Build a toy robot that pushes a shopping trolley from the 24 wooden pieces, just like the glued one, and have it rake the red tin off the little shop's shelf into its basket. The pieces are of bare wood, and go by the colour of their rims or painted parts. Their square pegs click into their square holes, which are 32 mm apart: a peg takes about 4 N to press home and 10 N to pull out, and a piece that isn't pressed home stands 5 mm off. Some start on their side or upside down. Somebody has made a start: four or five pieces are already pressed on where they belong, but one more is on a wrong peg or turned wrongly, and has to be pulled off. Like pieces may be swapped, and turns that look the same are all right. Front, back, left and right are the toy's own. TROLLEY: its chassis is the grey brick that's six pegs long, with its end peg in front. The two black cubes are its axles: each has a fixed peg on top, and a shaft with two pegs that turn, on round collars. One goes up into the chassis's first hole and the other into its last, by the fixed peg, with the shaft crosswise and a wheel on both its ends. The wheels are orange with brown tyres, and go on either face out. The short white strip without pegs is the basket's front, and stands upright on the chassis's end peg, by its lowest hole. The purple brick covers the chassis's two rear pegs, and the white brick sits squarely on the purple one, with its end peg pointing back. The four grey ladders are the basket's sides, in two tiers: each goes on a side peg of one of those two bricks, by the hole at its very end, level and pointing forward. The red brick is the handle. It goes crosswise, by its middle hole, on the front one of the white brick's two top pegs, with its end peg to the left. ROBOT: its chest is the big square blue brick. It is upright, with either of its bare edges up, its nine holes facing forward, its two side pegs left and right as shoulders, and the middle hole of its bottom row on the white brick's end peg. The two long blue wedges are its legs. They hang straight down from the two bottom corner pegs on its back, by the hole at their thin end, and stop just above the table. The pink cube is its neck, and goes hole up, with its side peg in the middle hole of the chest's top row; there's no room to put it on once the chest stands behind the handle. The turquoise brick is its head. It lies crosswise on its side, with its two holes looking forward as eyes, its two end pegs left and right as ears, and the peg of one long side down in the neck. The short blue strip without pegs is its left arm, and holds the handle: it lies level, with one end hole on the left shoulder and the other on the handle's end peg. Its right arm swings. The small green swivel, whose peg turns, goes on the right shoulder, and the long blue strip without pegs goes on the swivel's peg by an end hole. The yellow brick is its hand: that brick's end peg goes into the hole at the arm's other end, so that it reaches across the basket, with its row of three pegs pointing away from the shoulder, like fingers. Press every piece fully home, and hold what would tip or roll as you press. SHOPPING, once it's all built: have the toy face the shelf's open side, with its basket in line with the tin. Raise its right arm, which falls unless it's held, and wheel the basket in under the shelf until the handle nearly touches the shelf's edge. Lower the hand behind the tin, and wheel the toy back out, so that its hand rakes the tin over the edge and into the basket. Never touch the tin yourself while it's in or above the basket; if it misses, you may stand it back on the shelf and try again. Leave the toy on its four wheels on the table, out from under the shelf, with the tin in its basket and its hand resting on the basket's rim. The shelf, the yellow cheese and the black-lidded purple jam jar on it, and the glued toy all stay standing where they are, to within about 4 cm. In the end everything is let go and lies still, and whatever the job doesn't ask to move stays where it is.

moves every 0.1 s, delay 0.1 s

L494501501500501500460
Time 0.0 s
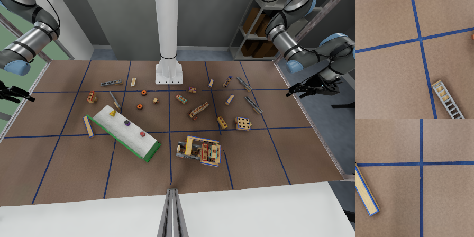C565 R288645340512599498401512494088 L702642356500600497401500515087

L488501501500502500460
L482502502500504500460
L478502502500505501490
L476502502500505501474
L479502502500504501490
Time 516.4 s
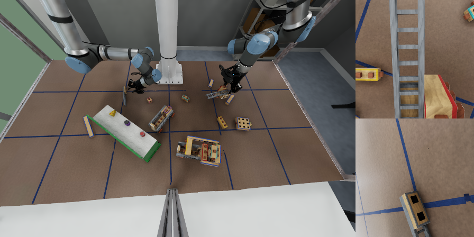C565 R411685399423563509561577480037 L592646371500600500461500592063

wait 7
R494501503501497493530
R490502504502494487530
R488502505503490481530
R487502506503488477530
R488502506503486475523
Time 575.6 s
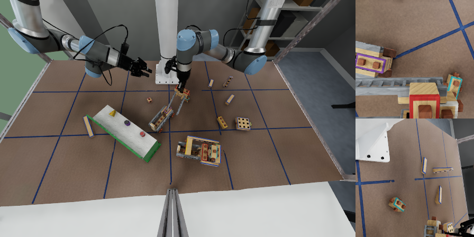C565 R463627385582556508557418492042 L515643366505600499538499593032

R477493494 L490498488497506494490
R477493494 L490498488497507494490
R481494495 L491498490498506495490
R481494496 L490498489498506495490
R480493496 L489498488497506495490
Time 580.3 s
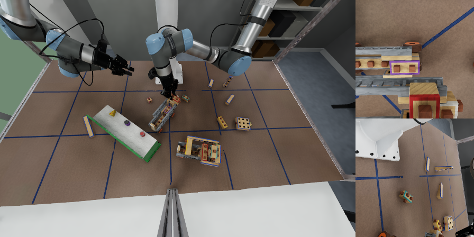C565 R440620380582556508557418492042 L499643350523596485557499582032

L485511492
L484511492
L483512492
L483512491
L484512492
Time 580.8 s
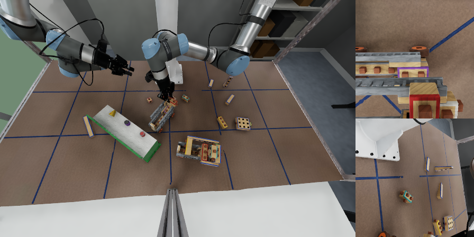C565 R440620380582556508557418492042 L494647348523596485557499582032

L485511492
L487512493
L489512495
L491512496500501501490
L493511496
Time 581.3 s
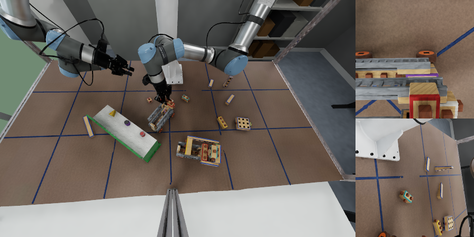C565 R440620380582556508557418492042 L491650346523596485557499582032

L494510497
L494510497
L495508498
L496508498
L497507499
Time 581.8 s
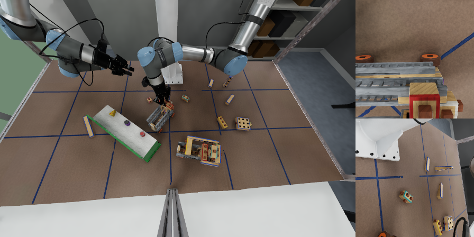C565 R440620380582556508557418492042 L489653345523596485558499581032

L498507499
L499506499
L499506500
L500506500
L500506500
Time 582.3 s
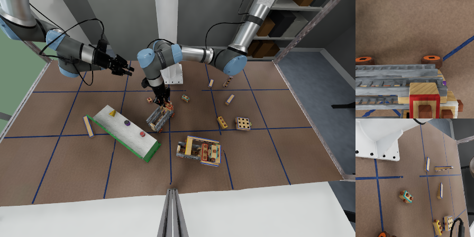C565 R440620380582556508557418492042 L488655345522596485558499581032

L500506500
L501506500
L501506500
L501506500
L501506500
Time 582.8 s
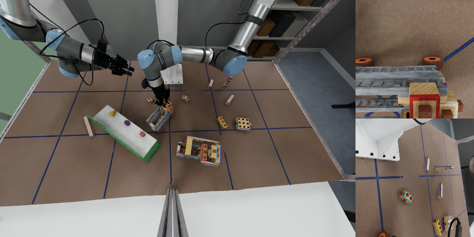C565 R440620380582556508557418492042 L488656345522596485558499581032

L501506500
L501506500
L501506500
L501506500
L501505500
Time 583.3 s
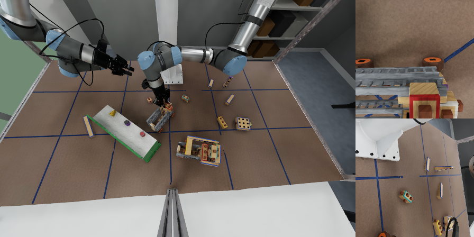C565 R440620380582556508557418492042 L488657345522596485558499581032

L501503500
L501502500
L501502500
L501502500
hold
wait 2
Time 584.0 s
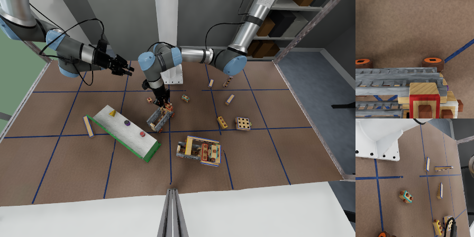C565 R440620380582556508557418492042 L488658345522596485558499581032

hold
hold
L501500499
hold
L501501499
L502501499
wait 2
L501501499
hold
L500501499
L500502499
L500503499
L500504500
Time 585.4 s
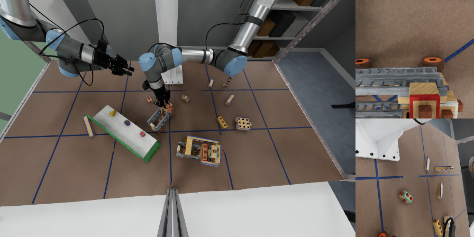C565 R440620380582556508557418492042 L489659345522596485558499581032

L500504500
L500504500
L500503500
L500502501
hold
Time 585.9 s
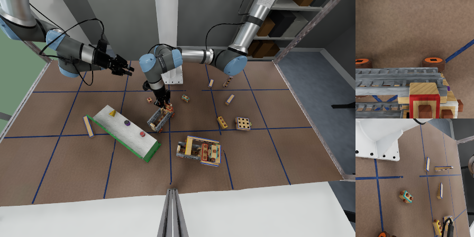C565 R440620380582556508557418492042 L489660345522596485558499581032

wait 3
L500501500
L500502500
L500503500
L500503500
L500503500
L500504500
L500504500
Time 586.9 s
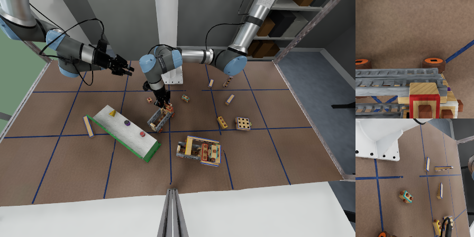C565 R440620380582556508557418492042 L489661345522596485558499581032

L500505500
L500505500
L500505500
L500504500
L500502500
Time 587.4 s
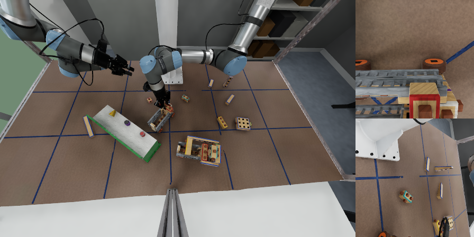C565 R440620380582556508557418492042 L489662345522596485558499581032

hold
L501502501
L501502501
L501502501
L501502501
L501502501
L501502501500500500514
L501502501500500500510
L501502501500500500510
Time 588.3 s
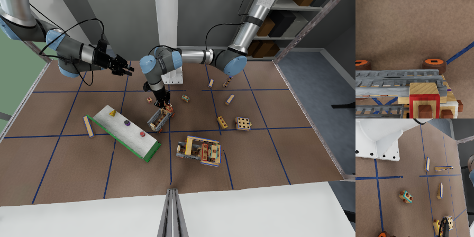C565 R440620380582556508557418492042 L488662345522596485558500581032

L501502501501500500510
L501501500501500500507
hold
hold
hold
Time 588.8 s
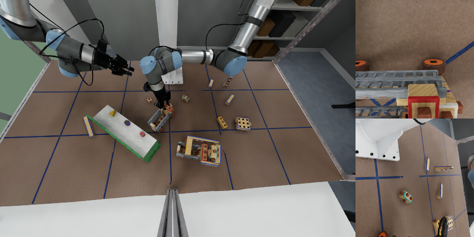C565 R440620380582556508557418492042 L489663345522596485558499581041

hold
hold
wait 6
L498492502
L496484503
L495469505500499500500
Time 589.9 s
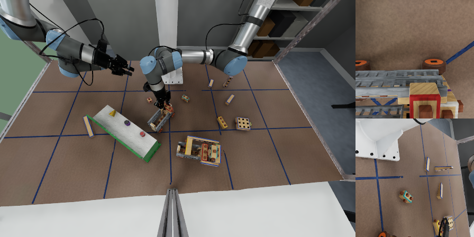C565 R440620380582556508557418492042 L489662345522596486558499581041

L495456506500498501500
L502461504500497502500
L510470503500496502500
L516481501501496502500
L521489500501496502500
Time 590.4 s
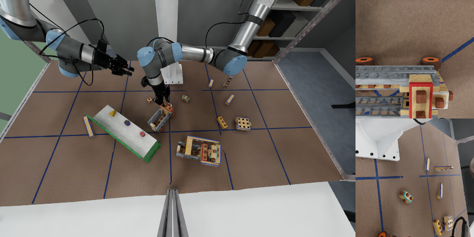C565 R440620380582556508557418492042 L489651346521597486556500583041

L525494499501496502500
L526496499501496502500
L526496499501496502500
L522497499501497502500
L522499499501497501505
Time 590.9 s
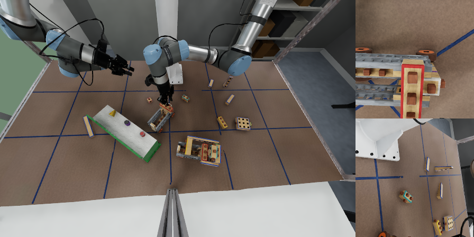C565 R440620380582556508557418492042 L496650346520597488552500585041

L522501499501497501505
L524502498501497501505
L525503498501497501505
L526503498501497502500
L526503498500497502500
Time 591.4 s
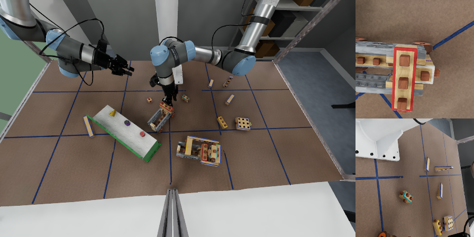C565 R440620380582556508557418492042 L502650345519598489550500587047

L525503498500497502500
L522502498
L522503498
L522503498501498501500
L524503498501498501500
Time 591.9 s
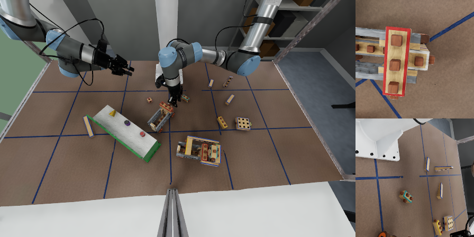C565 R440620380582556508557418492042 L509651345518598490548501588047

L524504497501497501500
L525504497501497502500
L525504497501497502500
L525504498500497502500
L522504498
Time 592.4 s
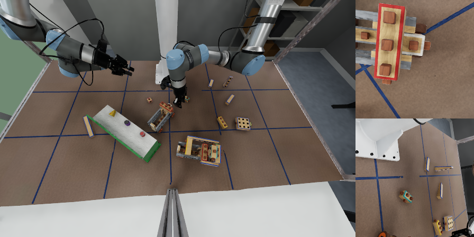C565 R440620380582556508557418492042 L516652344517598491546501589047

L522504498
L522504498500498501500
L523504498
L524504498501498501500
L525505498
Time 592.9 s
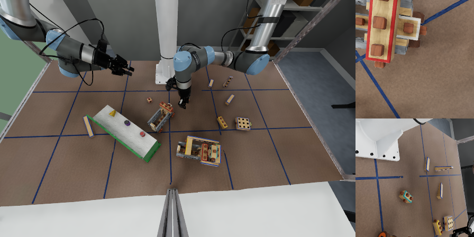C565 R440620380582556508557418492042 L523653343516598491544501590047

L525505498501498501500
L525505497501498502500
L522504498
L522504498500498501500
L522504498500498501500
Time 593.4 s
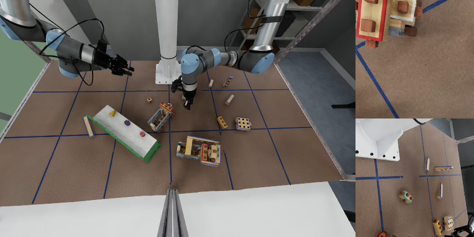C565 R440620380582556508557418492042 L530655342515599492542501591047

L523505498500497501500
L524505497
L525505497501497501500
L525505497
L525505498501498502500
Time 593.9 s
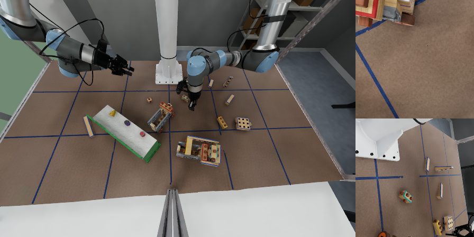C565 R440620380582556508557418492042 L536656341514599493540501592047

L522504498
L522504498
L522505498500498501500
L523505498
L524505498500498501500
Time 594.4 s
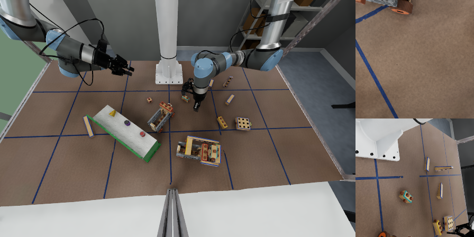C565 R440620380582556508557418492042 L544658340513599493538501593047

L524505498
L524505498501498501500
L524505498501498501500
L522505498
L522505498500498501500
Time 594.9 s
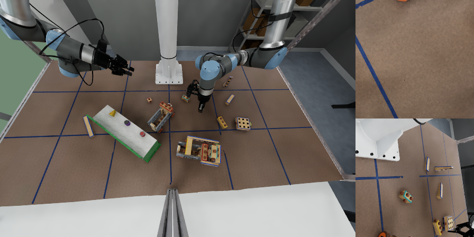C565 R440620380582556508557418492042 L550659340512599494536501593047

L522505498500498501500
L523505498
L524505497500498502500
L524505497
L524505497501498502500
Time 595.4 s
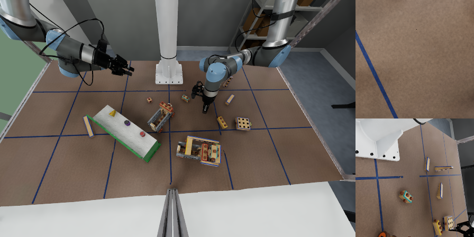C565 R440620380582556508557418492042 L557661339511599494534501594047

L524505498
L521505498501498501500
L522505498
L522505498500498501500
L524506498
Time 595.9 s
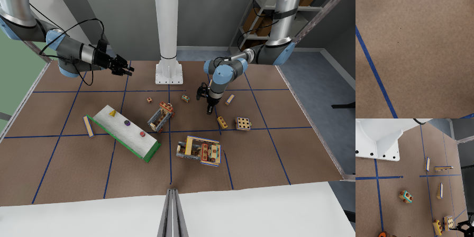C565 R440620380582556508557418492042 L563662338510599495533501595047

L525506498500498501500
L525506498
L525506498501498501500
L525506498
L522505498501498501500
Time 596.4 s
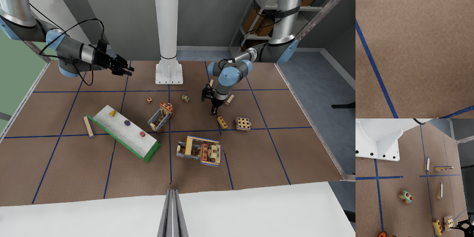C565 R440620380582556508557418492042 L570664337509599495531502595047

L522506498
L522506498500498501500
L523506497
L524506497500498501500
L525506497
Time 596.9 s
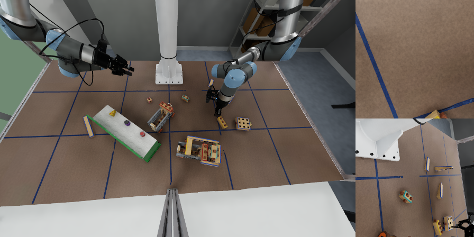C565 R440620380582556508557418492042 L577665336509600496529502596047

L525506498501498501500
L525506498
L522506498501498501500
L523506498
L523506498501498501500
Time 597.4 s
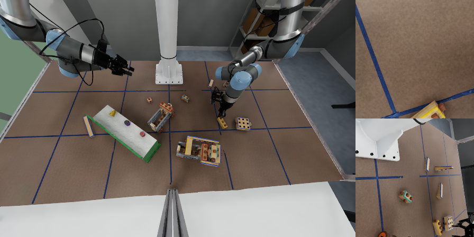C565 R440620380582556508557418492042 L583667335508600496528501596047

L524506498
L524506498500498501500
L525506498
L525506498500498501500
L525506498
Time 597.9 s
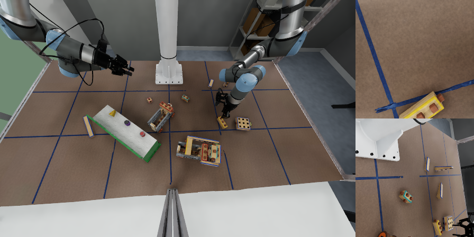C565 R440620380582556508557418492042 L590668335507600497526501597047

L522506498
L522506498501498501500
L523506498
L524506498
L525506498501498501500
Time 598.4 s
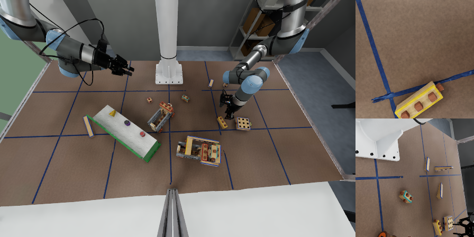C565 R440620380582556508557418492042 L597670334506600497524501597047

L525506498
L525506498
L525506498500498501500
L522505498
L522505498
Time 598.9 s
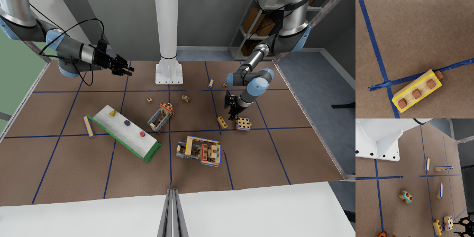C565 R440620380582556508557418492042 L604672333505600498523501597047

L522505498500498501500
L523506498
L524506498
L525506498501498501500
L525506498
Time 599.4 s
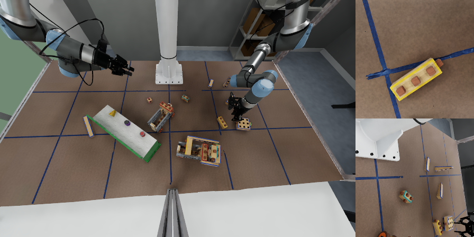C565 R440620380582556508557418492042 L610673332505600498521501598047

L525506498
L522505498
L523505498501498501500
L523505498
L524506498
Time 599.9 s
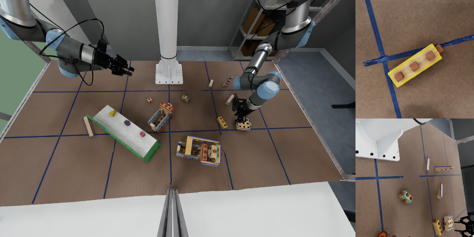C565 R440620380582556508557418492042 L617675331504600498520501598047

L524506498
L525506498500498501500
L525506498
L525506498
L522505499
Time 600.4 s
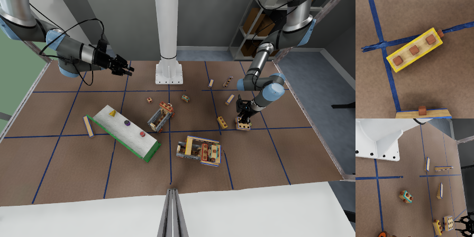C565 R440620380582556508557418492042 L624676330503600499518501598047

L522505499500498501500
L523505499
L524505498
L525506498
L525506498501499501500
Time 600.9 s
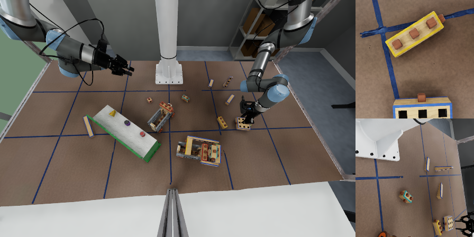C565 R440620380582556508557418492042 L631678329503600498516501599047

L525506498
L525506498501498501500
L522505498
L522505499
L523504499
